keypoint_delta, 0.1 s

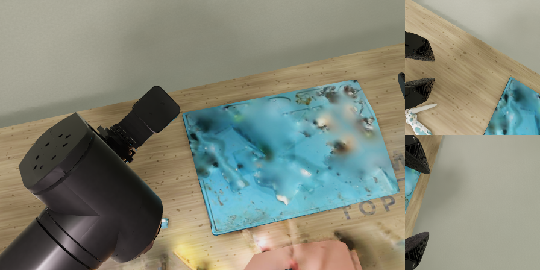R 289 501 459, -57 24 79, 81 -1 59, 92. L -153 701 405, -10 86 51, 68 43 -59, 27. Camera 761, 0 83 55, 100 0 0

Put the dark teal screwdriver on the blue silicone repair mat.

L505498499492508477505515481
